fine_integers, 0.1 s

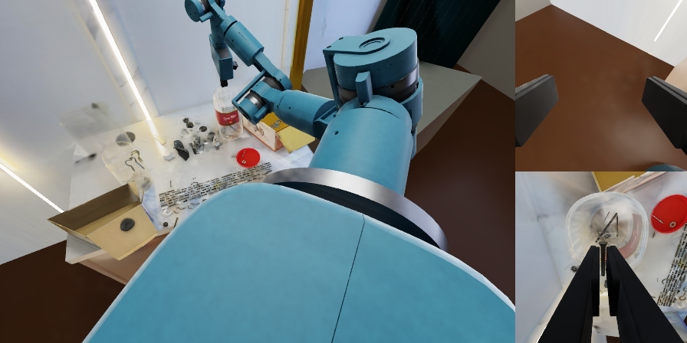R 516 -740 275, 9 -9 -99, -71 69 -12, 5. L 527 426 45, 74 2 -67, 0 -100 -3, 72. Base. Head -63 54. Camera 27 -56 841, 26 -52 -81, -89 -45 0
51637,-74033,27506,-12061,28407,-1769,508,52743,42613,4466,-28486,188,-12707,7200,0,0,0,-10995,9484

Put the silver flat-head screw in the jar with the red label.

51792,-74272,25625,-12038,28366,-1832,69,52729,42643,4437,-28478,184,-12726,7200,-12,7,4,-10978,9485
